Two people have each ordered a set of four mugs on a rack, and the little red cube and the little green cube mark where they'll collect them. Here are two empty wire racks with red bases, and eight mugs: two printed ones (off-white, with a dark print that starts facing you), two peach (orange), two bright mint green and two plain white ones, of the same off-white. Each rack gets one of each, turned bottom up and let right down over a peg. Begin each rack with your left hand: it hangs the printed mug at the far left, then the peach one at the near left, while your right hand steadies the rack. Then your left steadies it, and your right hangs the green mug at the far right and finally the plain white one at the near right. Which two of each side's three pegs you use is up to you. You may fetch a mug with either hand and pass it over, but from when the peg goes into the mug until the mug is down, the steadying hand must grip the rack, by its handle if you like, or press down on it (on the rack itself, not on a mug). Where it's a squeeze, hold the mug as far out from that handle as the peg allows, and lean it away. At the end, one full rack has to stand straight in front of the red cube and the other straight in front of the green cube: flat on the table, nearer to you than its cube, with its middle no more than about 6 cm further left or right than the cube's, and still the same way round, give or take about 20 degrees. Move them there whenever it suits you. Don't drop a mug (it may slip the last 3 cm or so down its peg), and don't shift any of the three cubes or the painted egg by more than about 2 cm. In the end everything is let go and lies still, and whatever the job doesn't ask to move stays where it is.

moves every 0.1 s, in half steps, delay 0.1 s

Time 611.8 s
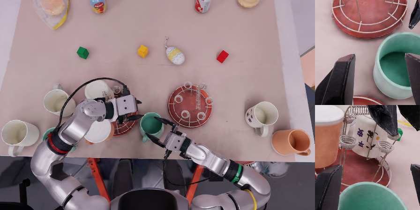C575 R496675277414509550547475585054e575668229 L490672289576562519519506402039e428651247

R514498497485516511500 L509520504492504529500
R512502496483514510500 L514514505493504527500
R511502498484514509500 L505516506493500527500
R511502498485514507500 L504512505495500525500
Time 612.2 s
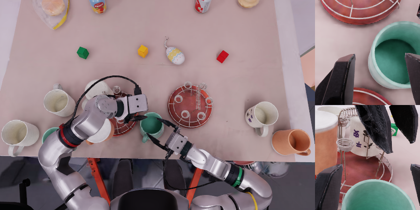C575 R497675277418508556555487582054e576667227 L493677289565575512515503401039e434648253

R513504499485514507500 L501510506497502525500
R511504498488510506500 L500508507498500520500
R513506499484512506500 L500506507498500523500
R514508497481516506500 L500506507499500529500
